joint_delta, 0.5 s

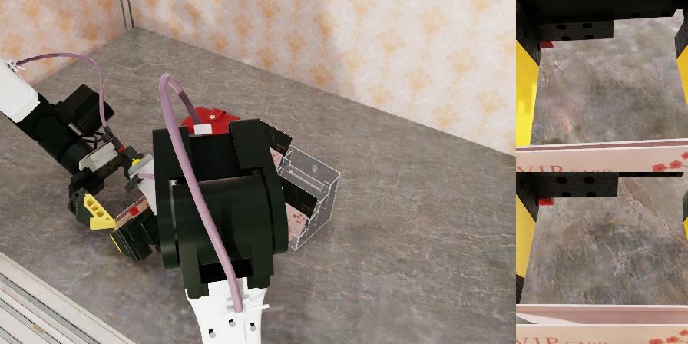R joints 43 110 45 28 -37 -24, 245 64 42, 4 87 -48, 100 -5 -1, 85. L joints -7 103 38 -2 69 68, 251 97 47, -6 -94 -34, -100 6 -1, 85. Camera -122 -392 652, 62 40 -68, 54 -84 0

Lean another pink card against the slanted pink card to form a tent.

R500500500508504505497 L500500500500496501497
